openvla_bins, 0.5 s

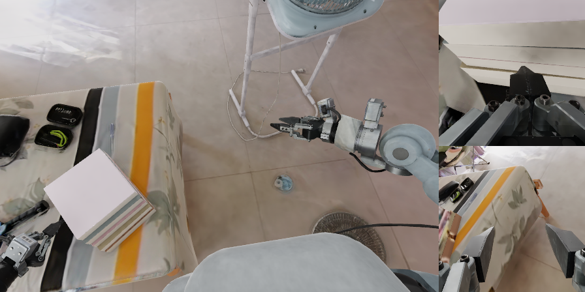R 167 -67 682, -78 -23 59, 63 -36 69, 54. L -429 205 658, 27 -46 85, 82 56 4, 0. Camera 788, 0 -43 -90

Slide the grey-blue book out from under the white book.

125 128 129 125 128 126 133 130 128 131 128 126 129 0
